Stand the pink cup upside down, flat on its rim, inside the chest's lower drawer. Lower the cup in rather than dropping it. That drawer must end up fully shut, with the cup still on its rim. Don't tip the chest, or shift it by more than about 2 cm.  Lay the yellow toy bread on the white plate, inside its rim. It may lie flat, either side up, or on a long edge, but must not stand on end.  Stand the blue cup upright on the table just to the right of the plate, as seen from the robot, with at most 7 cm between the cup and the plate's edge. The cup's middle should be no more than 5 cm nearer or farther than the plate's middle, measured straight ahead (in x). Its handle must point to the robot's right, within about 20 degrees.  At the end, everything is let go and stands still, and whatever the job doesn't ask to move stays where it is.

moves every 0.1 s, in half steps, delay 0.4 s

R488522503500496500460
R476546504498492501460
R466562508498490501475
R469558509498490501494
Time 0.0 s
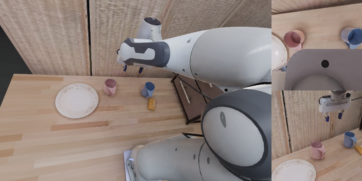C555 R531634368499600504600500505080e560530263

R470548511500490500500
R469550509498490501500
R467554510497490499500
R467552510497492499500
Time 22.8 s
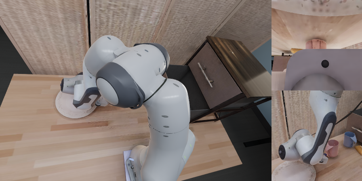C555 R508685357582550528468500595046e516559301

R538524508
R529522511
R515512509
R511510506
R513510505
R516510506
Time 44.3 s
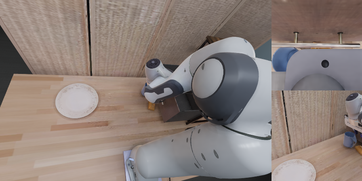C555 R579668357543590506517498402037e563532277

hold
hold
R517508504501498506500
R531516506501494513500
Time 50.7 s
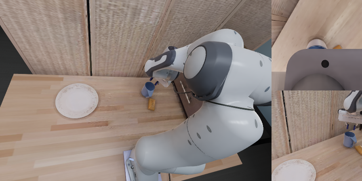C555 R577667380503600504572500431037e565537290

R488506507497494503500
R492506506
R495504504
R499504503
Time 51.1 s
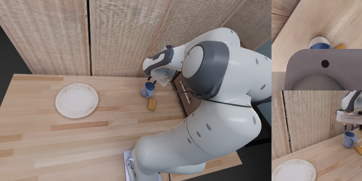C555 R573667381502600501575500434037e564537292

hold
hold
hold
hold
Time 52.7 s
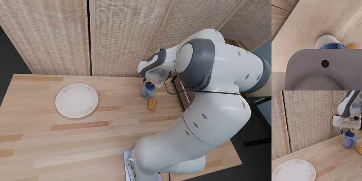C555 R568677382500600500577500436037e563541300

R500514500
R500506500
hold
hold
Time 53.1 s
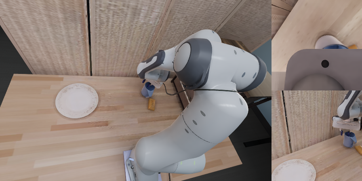C555 R567680382500600500577500436037e563543302

hold
R500500500500500500462
R500500500500500500462
R500500500500500500477
hold
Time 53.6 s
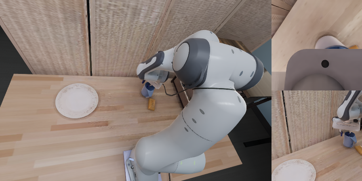C555 R567681382500600500577500436037e564543303

hold
hold
hold
hold
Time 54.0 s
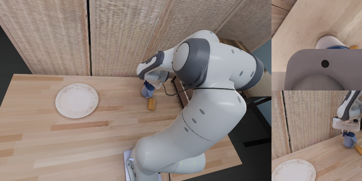C555 R567681382500600500577500436004e563543302

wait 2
R489480494500488500496
R479458487500478500496
R461460475500472500496
R451480467500466500496
R442504466500464500496
R443502468500464500496
R445494467500464500496
R444494465500464500496
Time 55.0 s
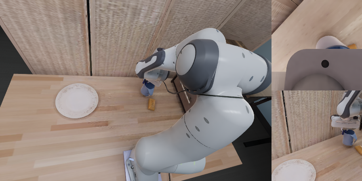C555 R562675379500600500587500450004e562540297

R442498466501464502496
R445498467501466502496
R446498467500466500496
R445498467500466500496
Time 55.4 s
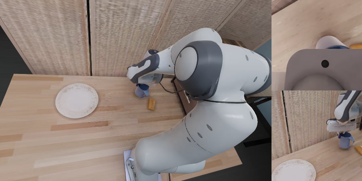C555 R549675373500600500597500476004e560538294

R443498468500464500496
R445498467500464500496
R445496467502466499496
R445496467503466501496
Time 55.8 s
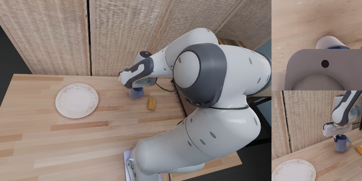C555 R537676366500600500600500502004e557537291

R445498467500466500496
R446498467500464500496
R443496468500464500496
R445498467500464500496
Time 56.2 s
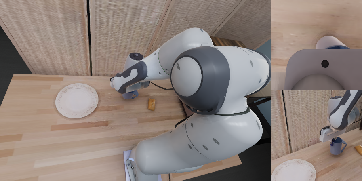C555 R525675359500600501596500528004e554536288

R447498468500464500496
R450500469500466500496
R468500481500480500496
R474502485500484500496
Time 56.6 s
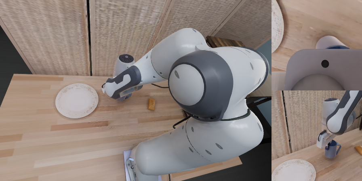C555 R513675352500600501585500553004e551535286

R476504489500480500496
R469504483500480500496
R477502488500486500496
R491508495500492500496
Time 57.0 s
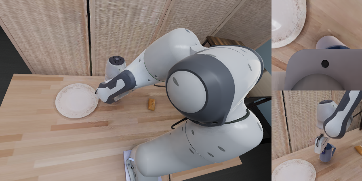C555 R504675347500600501572500569004e549535285

R495514498498494501496
R493518499498494501496
R494516501500494500496
R496512500
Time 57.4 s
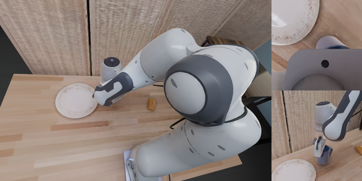C555 R499676344500600501563500577004e547536286

R495514498500496500496
R496512500
R498506501
hold
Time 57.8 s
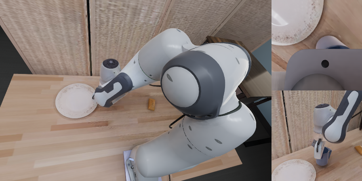C555 R498679344500600500560500580004e547537289

hold
hold
R500496500502498499540
R500496500502498499540
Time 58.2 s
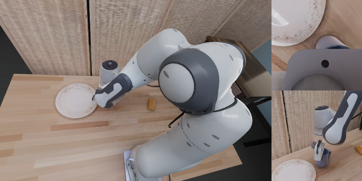C555 R498681343500600500559501581004e546538291

R500492500500500500540
R502490499500500500540
R504448500500504500530
R508410499500508500514
R534420498500516500500
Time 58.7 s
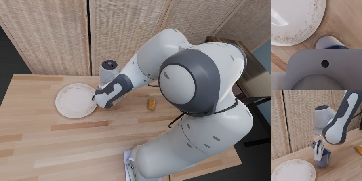C555 R498680343500600500558500581041e546537289

R557462495498526501500
R574506501498526501500
R572506506500524500500
R566504502500522500500
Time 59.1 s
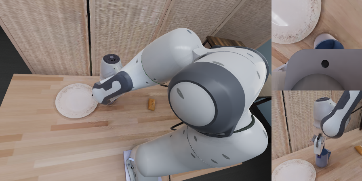C555 R499668344500600501563499578077e548534280

R567510499501522502500
R569514503501522502500
R567514504500520500500
R565512505500520500500
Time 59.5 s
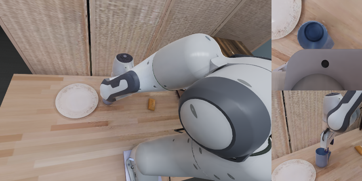C555 R513667344500600500577500564077e551532272

R565514505500520500500
R569516503502522499500
R568518506502522499500
R567520508500520500500
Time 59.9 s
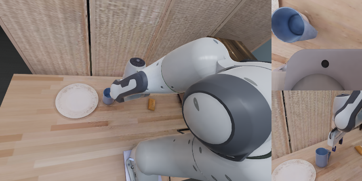C555 R528670345500600500586500550077e554531271

R567520508500520500500
R567518508500520500500
R567518508500522500500
R567518508500522500500
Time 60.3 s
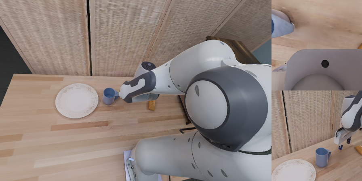C555 R542673345500600501594500535077e557531273

R568518510500522500500
R566520511500522500500
R566520511500522500500
R538514508500512500500
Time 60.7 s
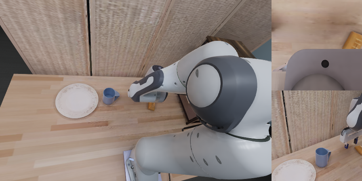C555 R556676347500600500598500519077e560532278

R533512505500510500500
R532510508500512500500
R543514508500514500500
R527510506500508500500
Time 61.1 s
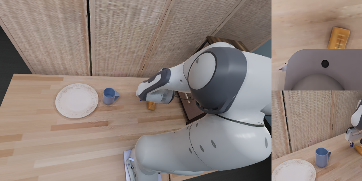C555 R569680348500600500600500503077e564534283

R515510504500506500500
R515510504500508500500
R519512505500508500500
R515510504500506500500
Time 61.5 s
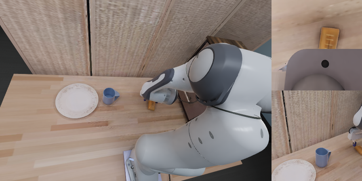C555 R576682349500600500600500494077e566535286

R511508504500506500500
R512508503
R515510504500504500500
R513510505500506500500
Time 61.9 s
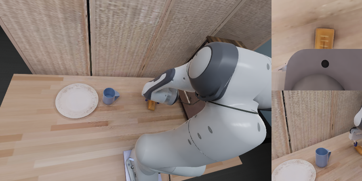C555 R580684350500600500599500488077e567536289

R506506504
hold
hold
hold
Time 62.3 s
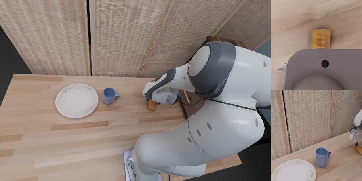C555 R582685350500600500599500484077e568537290

R508514503
R515530504
R515542504
R506538504
R497520503
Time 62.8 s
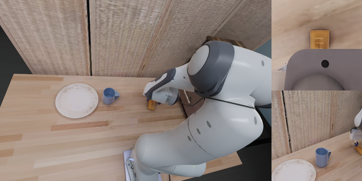C555 R583686350500600500599500483077e569538292

R499516503
R503518501
R503520501
R501514502
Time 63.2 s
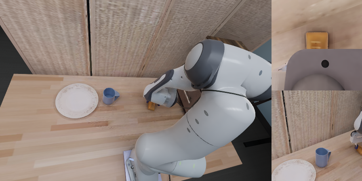C555 R585693351500600500599500483077e571542299

R501510502
R500514500
R500518500
R501514502
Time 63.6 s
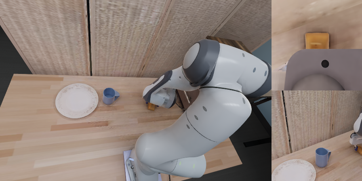C555 R585696351500600500599500483077e572544302

R502506504
hold
hold
hold
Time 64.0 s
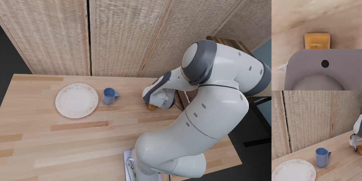C555 R585698351500600500599500483077e572545304

hold
R500502500500498500460
R500500500500498500460
R500500500500500500460
R500500500500500500460
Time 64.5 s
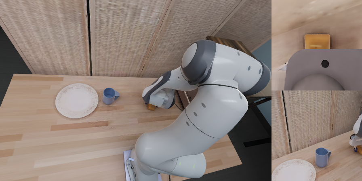C555 R585699351500600500599500483077e572546305

R500500500500500500460
R500500500500500500460
hold
hold
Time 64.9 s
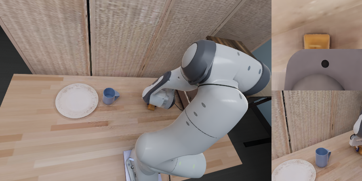C555 R585699351500600500599500484050e572546305

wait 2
R487460499
R473420498
R452410495
R443436490
R440466493
R442466497
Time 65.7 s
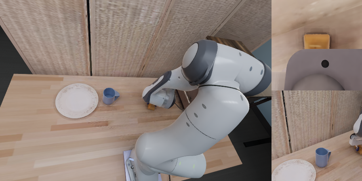C555 R584695351500600500599500484050e571544302

R439458496
R436462493
R434468494
R434470494
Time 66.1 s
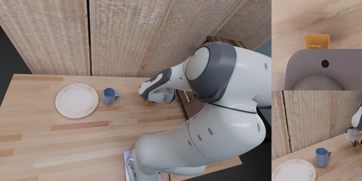C555 R572682351500600500599500484050e565535287

R434472494
R433472492
R431476493
R432476494
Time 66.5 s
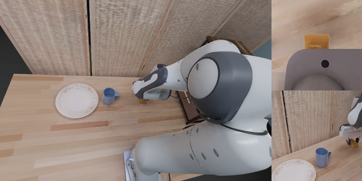C555 R559675350500600500599500484050e561532278

R430478495
R430478495
R430482493
R430484493
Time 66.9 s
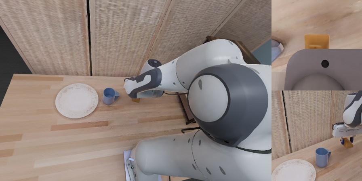C555 R547670349500600500599500484050e558531273

R430486493
R428488494
R428492494
R428496494
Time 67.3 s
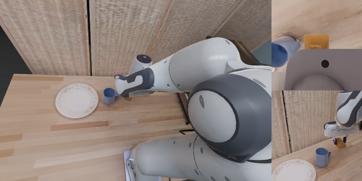C555 R531666348500600501599500484050e556531270

R429498496
R429500496
R429504496
R430506495
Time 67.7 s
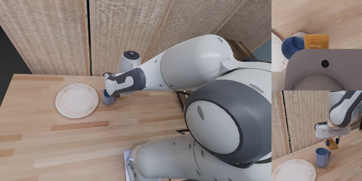C555 R516664347500600501599500484050e553531270

R430508495
R430510495
R430516493
R430518495
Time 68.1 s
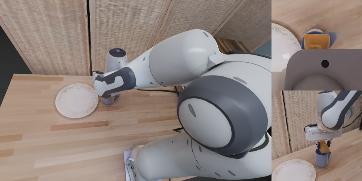C555 R502664346500600500599500484050e550532274

R431520497
R431522497
R433528496
R435532495
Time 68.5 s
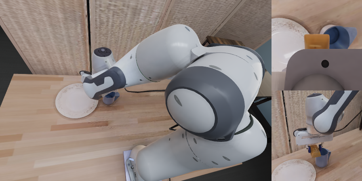C555 R487667345500600500599500484050e545535281

R438536498
R442540497
R445546498
R449550498
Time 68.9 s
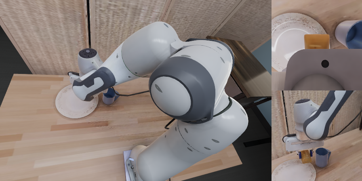C555 R473672344500600500599500484050e539539289

R470530502
R481530502
R485530500
R479542496
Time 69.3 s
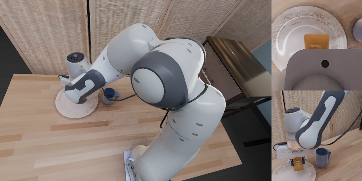C555 R461680343500600500599500484050e532546296

R487528499
R497516503
R501516502
R497522497
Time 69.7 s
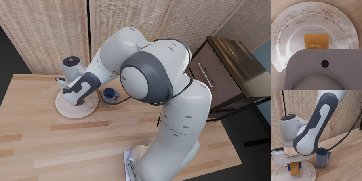C555 R457687343500600500599500484050e527550300

R496520500
R496514502
R498514501
R497516499
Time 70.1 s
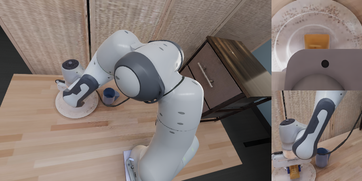C555 R456692343500600500599500484050e524554303

R497516499
R498508501
hold
hold
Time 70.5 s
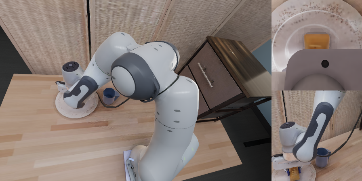C555 R456695343500600500599500484050e523556304

hold
hold
hold
hold
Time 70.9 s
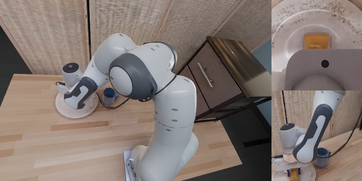C555 R455697343500600500599500484050e522557305

R500498500500500500517
R500496500500500500517
R502492499500500500514
R502488499
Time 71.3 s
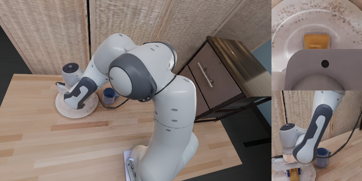C555 R455697343500600500599500484050e522557305

R501450497
R501414497
R503388497
R505396496
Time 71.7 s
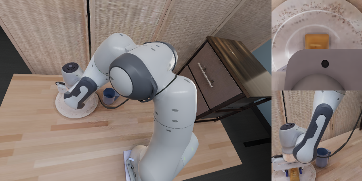C555 R455696343500600501599500484065e523556303

R503448497
R501488497
R501512497
R498506501
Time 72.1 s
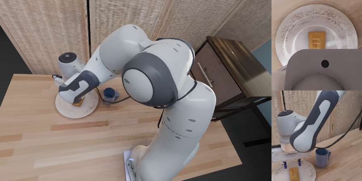C555 R455678343500600501599500484065e529548297

hold
hold
hold
hold
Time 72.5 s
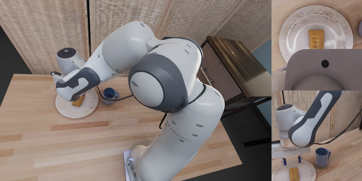C555 R455674343500600500599500483065e531545294

hold
hold
hold
hold
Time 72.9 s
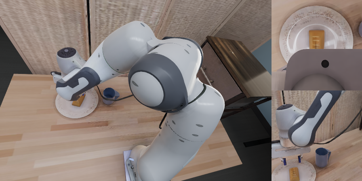C555 R455674343500600500599500484065e531545295

hold
hold
hold
hold
